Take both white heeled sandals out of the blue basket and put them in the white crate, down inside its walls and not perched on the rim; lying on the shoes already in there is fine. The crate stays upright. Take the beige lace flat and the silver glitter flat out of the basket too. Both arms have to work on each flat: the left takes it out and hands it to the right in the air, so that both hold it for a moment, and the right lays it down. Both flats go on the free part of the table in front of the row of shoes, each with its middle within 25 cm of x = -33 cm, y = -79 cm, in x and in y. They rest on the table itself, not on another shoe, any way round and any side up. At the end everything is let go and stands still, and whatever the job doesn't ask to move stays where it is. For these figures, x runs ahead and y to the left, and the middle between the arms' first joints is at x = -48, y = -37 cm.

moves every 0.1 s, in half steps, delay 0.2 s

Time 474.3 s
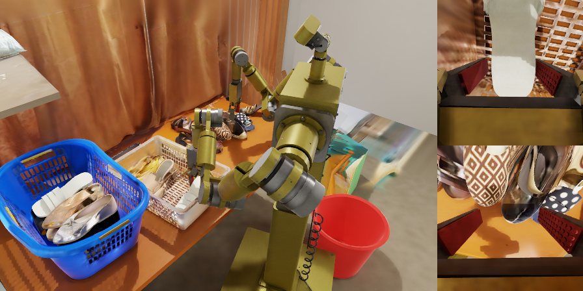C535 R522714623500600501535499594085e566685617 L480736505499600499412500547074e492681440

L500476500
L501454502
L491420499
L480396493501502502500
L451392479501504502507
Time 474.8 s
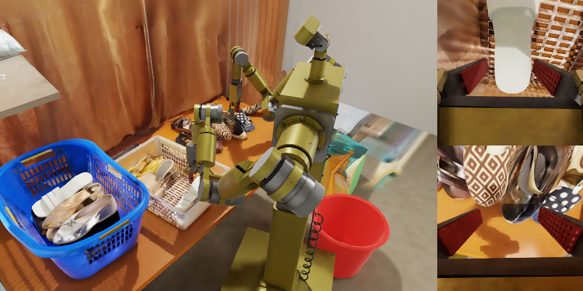C535 R522714623500600501535499594085e566685617 L478724504499600498412500547074e489675442

L424396462501506502507
L405408452503508501508
L399418448503508501505e419426453
L395422443501506502500e416418441
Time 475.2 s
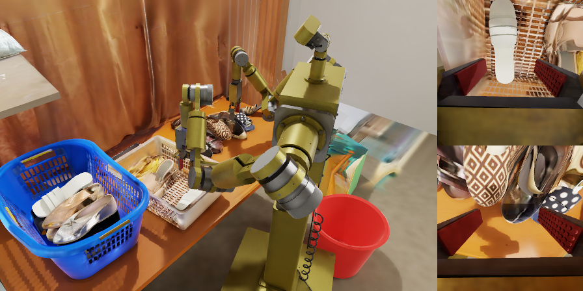C535 R522714623500600501535499594085e566685617 L465705497499600499415499552079e481664441

L389424439500508504500
L389430439501508504500
L391434438501508502500
L388446435501508502500
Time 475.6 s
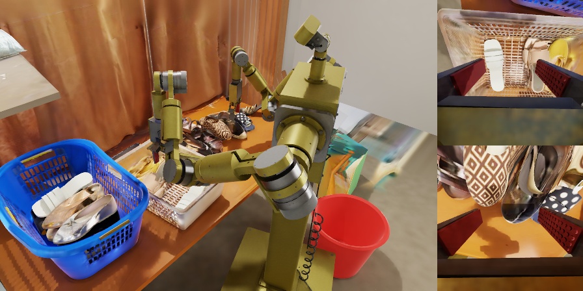C535 R522714623500600501535499594085e566685617 L443690484497600500418498558081e467649431

L385454434503506503500
L381476429503506503500
L378496428503508503500
L384526430504506505500
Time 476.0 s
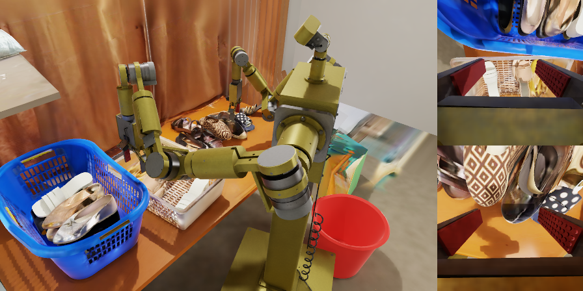C535 R522714623500600501535499594085e566685617 L418681471495600502423495564081e459637420

L390546435505506507500
L409570446502504506500e496518474
L424584457501502504500e501528487
L457574479
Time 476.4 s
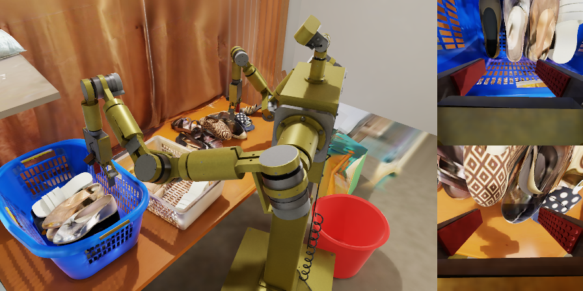C535 R522714623500600501535499594085e566685617 L395690457490599504427490567081e456634411

L484554492
L495528498
L499508498
hold
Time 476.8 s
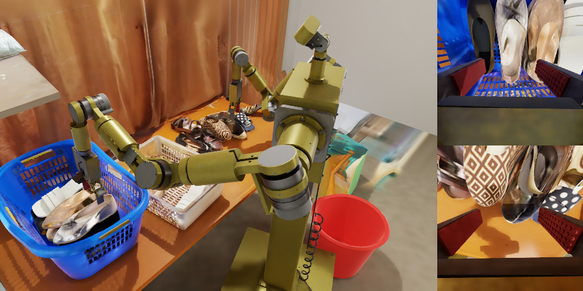C535 R522714623500600501535499594085e566685617 L389702455491599505427490568081e457637410

Le501510497
Le500510496
hold
hold
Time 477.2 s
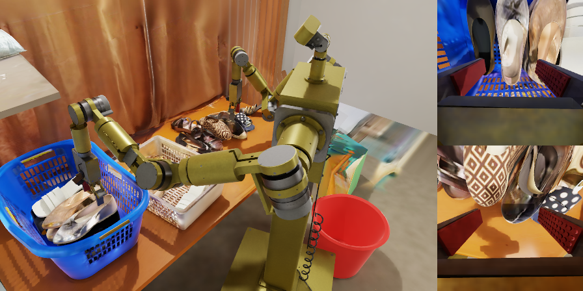C535 R522714623500600501535499594085e566685617 L389702455490599505427489568081e457639410

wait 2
L501524504503502501500
L501548508
L500566506
L499570507
L499562503
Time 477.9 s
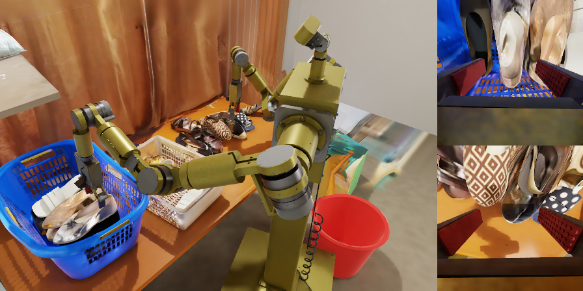C535 R522714623500600501535499594085e566685617 L389710457490599507428488568081e457643410

L498552501
L498544501
L499540503
L501524502500500500460
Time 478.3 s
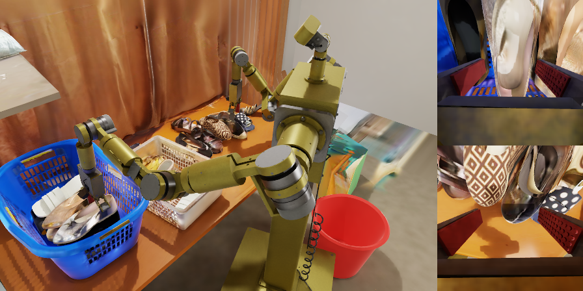C535 R522714623500600501535499594085e566685617 L388721457490599507428488568081e459647410

L502508499500500500460
L499502498500500500460
L500500500500500500460
L500500500500500500460
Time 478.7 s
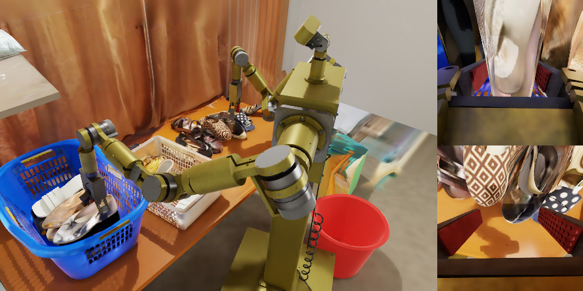C535 R522714623500600501535499594085e566685617 L388724458490599507428488568062e459649411

L500500500500500500460
R487496488496506501500 L502480499
R474492478493514503500 L502458499
R458480459486524503500 L501424497
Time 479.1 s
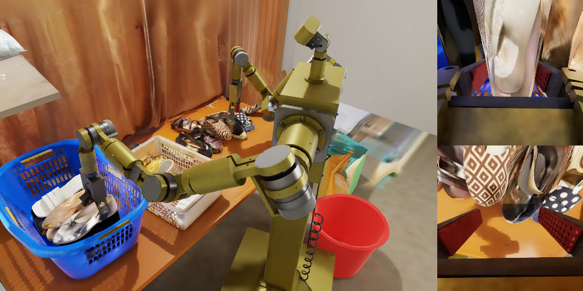C535 R521714622500600500537500593085e565684616 L388724458490599507428488569062e459647410

R447472444482532503500e456476470 L501396497503498501490
R440458427480538504500e450470462 L498378501506496504490
R440450421477542503500 L499370503509494507490
R439446413475542503500 L510374515511494511490
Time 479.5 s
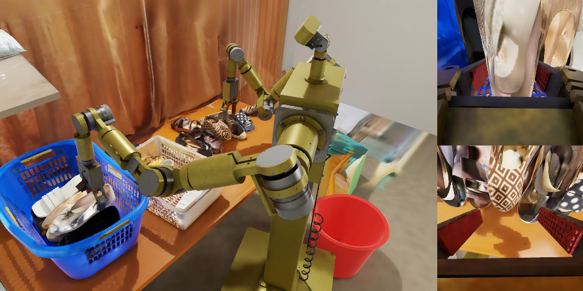C535 R510708611496599489558511580085e557680609 L389704457489599508427487567062e457642409

R441444412475542503500 L522384528511494511490
R441444412475542503500e466470458 L545414553509492511490
R443444411475540503500e473474466 L562438574508492514490e517534547
R447446416477540503500 L576464588507494512490e524542566
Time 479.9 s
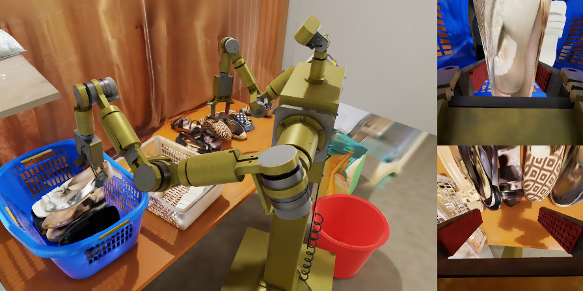C535 R496695590486595472583526550085e546673595 L396678465480597515424475560062e458639412

R443444413475542503500 L585478597506494509490
R443444411475542503500 L588488600502496506490
R444446410475542503500e488488460 L588490600502496506490
R446446410475540503500e496500491 L585492599502496506490
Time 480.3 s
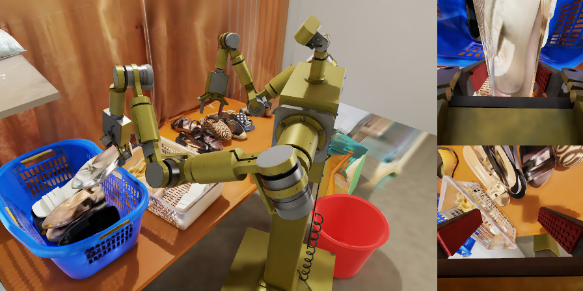C535 R486686575476590464593533519085e542669587 L411674482474595517423469556062e462644423

R449450415477540503500 L587496599502496506490
R447450416477540503500 L588502600503496503490
R448450413477540503500e498498505 L588508600503496503490e530490553
R454456424482536503500e495496509 L582512590503496503490e523488540
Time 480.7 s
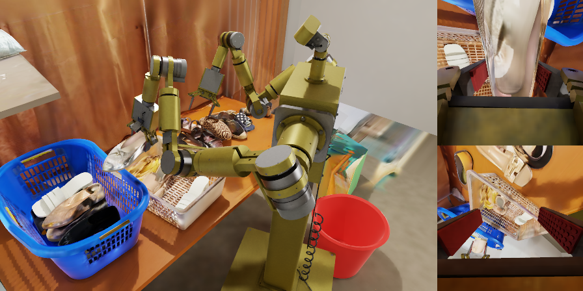C535 R473674556460582459592535482085e540668582 L430673503470594517422465551062e470645438

R459464437486532502500 L573514579503496503490
R471472454487522501500 L554510560
R481480464492512501500e496494512 L536508542503500501490
R491492484496508501500e498496516 L516504519e498492501
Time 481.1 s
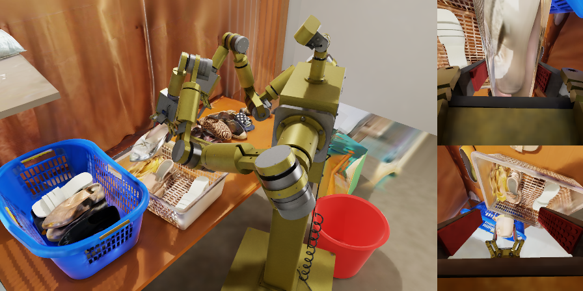C535 R464665542449576459584533456085e540667582 L445676520468593519421463548062e475644446

L507500506e493492494
hold
hold
hold
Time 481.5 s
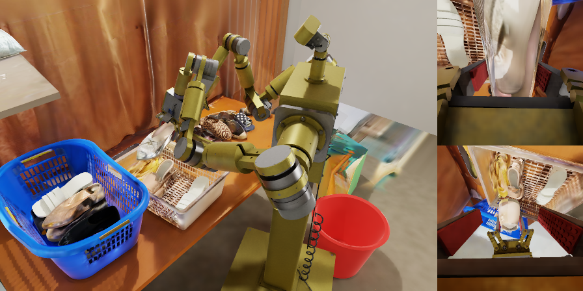C535 R463664539447575460582533453085e539667582 L447677522468593519420463547062e476644448

R487510490
R476520477499500498500
R468532468e499496524
R461538462501498497500e498496533
R468540474
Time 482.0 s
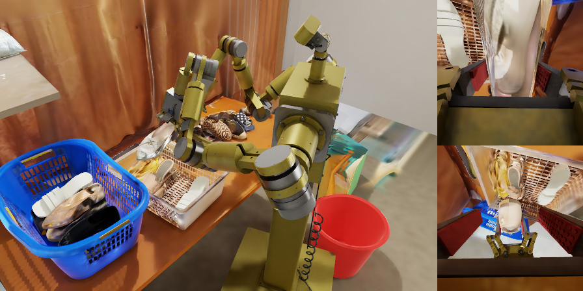C535 R459667534448574458582532453085e539667583 L447677522468593519420463547062e476644448

R476530477
R481524480e500496526
R482522481e498490538
R488514496502502499460
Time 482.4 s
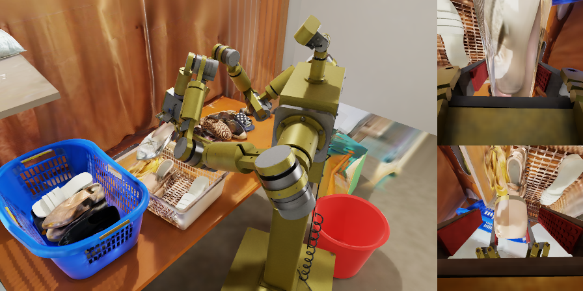C535 R453675528449575459583531453085e539667586 L447677522468593519420463547062e476644448

R497504499500500500460
R502500499500500500460
R501502502500500500460
R500500500500500500460
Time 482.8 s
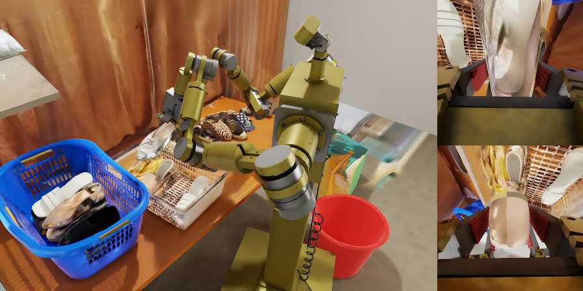C535 R451676528449576459583531453055e539666589 L447677522468593519420463548062e476644448

R500500500500500500460
R500500500500500500460
hold
hold
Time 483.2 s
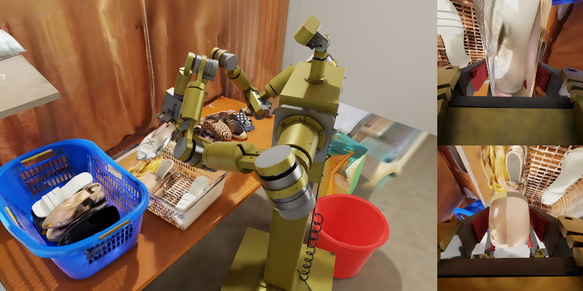C535 R451676528449576460583531453055e539666590 L447677522468593519420463548062e476644448

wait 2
L499500498500500500522
R501502502 L499500498500500500522
R502516516e507498549 L494496485500500500521
R506528532e514504568 L489492472500500500509
R522546565500498500490 L474486452
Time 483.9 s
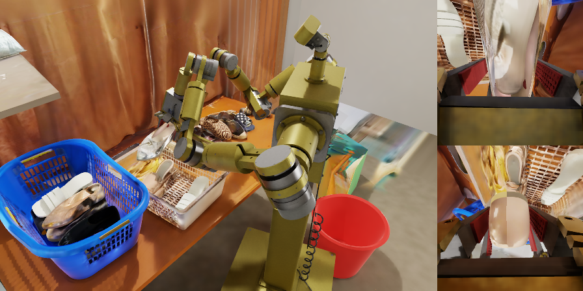C535 R452678529449576459583530453055e541667593 L447676521468593520421462548082e475644446

R537558580499496496490 L464480437e463496452
R562556589497492493490 L445484427499502498500e455494436
R583546589494488491490 L429488421499506498500
R595538587493486492490 L421494422499506498500
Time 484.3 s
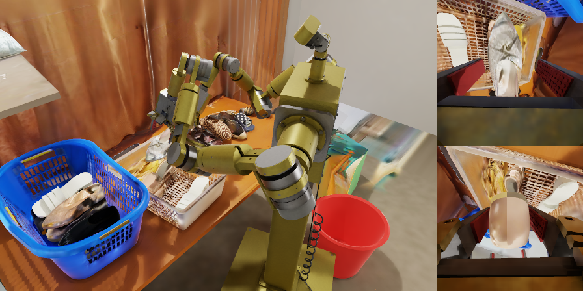C535 R460687544452576456585528456055e549673607 L439673509468593520421463549083e469644438

R602530582492484490490 L416500426499506498500
R604528581492484490490 L413504429499506498500
R605528578492486490490 L413506429497506499500
R606532576494486490490e574526539 L412510432497508497500
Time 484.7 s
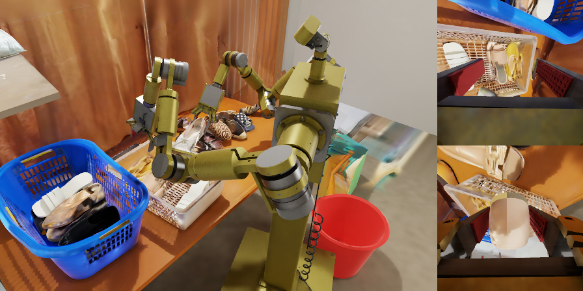C535 R481694561464576446592520466055e564681620 L422673494471593521424464554083e462643424

R605536574494484490490e573524531 L412514432499508496500
R604544566494486491490 L413522434499506498500e490502459
R603552564498486490490 L414528437500506500500e494504468
R605558561500486489490 L420544446500506500500
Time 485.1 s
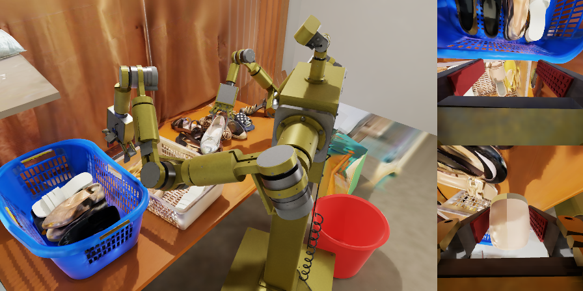C535 R504702576476576439597512477055e580685629 L403676479473594521427466559083e458641413

R604560560501488491490 L423556447500506500500
R605564557501488491490 L428568456500506500500
R604566555500488489490 L433576462500504500500
R596564552499488492490e570514498 L449576475500504500500
